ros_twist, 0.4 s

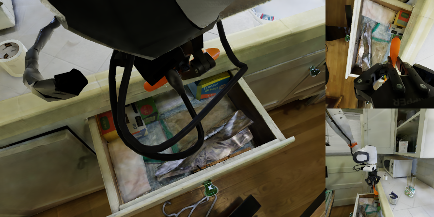R 423 -47 80, 5 0 -100, 100 -1 5, 18. Camera 259 98 369, 36 -27 -89, -61 -79 0

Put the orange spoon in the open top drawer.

twist: {linear: {x: -0.055, y: -0.042, z: -0.091}, angular: {x: 0.01, y: -0.03, z: -0.04}}
gripper: {position: 0.000}
